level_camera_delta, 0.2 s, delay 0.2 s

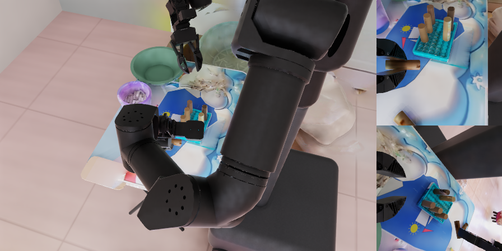R 16 792 877, 26 68 -68, -93 0 -36, 34. L -58 826 593, 14 89 43, -8 44 -89, 18. Camera 892, 0 79 62, 100 0 0

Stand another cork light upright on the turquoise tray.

R500500500500500500499 L555481516520529554482
